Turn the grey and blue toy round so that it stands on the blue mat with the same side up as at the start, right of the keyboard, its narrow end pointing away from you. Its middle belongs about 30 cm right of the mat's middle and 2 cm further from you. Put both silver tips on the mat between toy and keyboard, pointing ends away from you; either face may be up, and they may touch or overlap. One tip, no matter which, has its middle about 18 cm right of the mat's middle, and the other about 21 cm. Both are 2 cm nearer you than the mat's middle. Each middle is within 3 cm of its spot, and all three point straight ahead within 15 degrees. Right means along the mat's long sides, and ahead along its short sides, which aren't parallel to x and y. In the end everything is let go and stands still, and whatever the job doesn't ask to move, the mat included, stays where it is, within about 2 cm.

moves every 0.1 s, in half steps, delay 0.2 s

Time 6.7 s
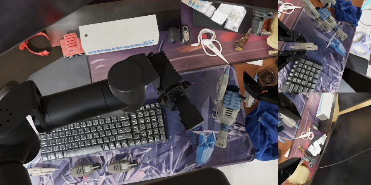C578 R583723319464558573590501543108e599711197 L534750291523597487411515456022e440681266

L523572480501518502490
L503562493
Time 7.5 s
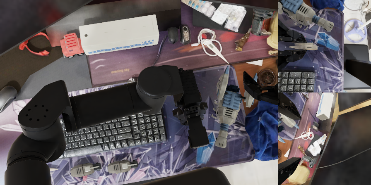C578 R583723319464558573590501543108e599711197 L543765283518597482403514480022e452685267

L499502496
L497504492
L496508491
L496508491
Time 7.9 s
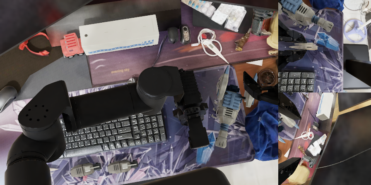C578 R583723319464558573590501543108e599711197 L543765282518597483403514480022e452685267

L496508491
L496508491
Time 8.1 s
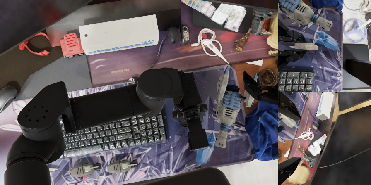C578 R583723319464558573590501543108e599711197 L543765281518597483403514480022e452686266

L496508491
L497506492500502500490
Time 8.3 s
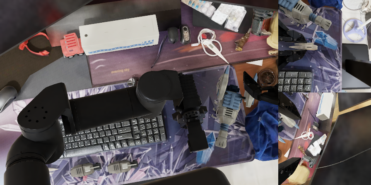C578 R583723319464558573590501543108e599711197 L543766280518597483403514480022e452686266

L498508497
L498510501
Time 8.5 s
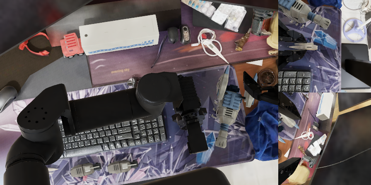C578 R583723319464558573590501543108e599711197 L543767279518597483403514480022e451687266

L498512501
L500512500e504514492
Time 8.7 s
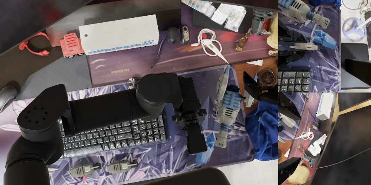C578 R583723319464558573590501543108e599711197 L542767279518597482403514481022e451687265

L500512500e505514489
L499512498
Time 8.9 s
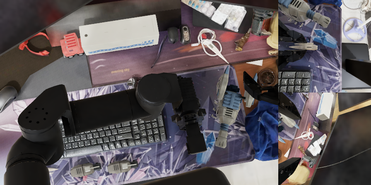C578 R583723319464558573590501543108e599711197 L542769279518597483403514481022e451688265

L497508499
hold
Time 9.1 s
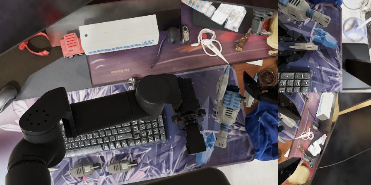C578 R583723319464558573590501543108e599711197 L542770279518597483403515481022e452689264

L500500500
hold
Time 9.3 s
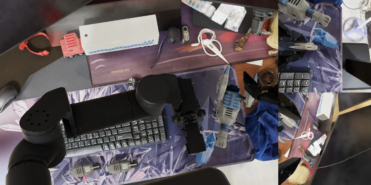C578 R583723319464558573590501543108e599711197 L543770279518597482403515481022e452689264

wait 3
L498500501500500500514
L498498501500500500508
L498498501500500500505
hold
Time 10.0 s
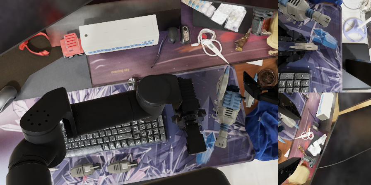C578 R583723319464558573590501543108e599711197 L543770279518597482403515481026e452689264

L497482499
L497464499
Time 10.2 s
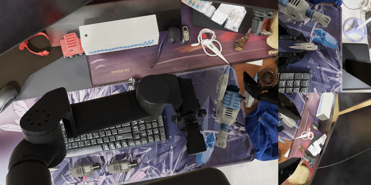C578 R583723319464558573590501543108e599711197 L543770279518597483403515481029e452689264

L492424503500498500500
L485392503500494500500
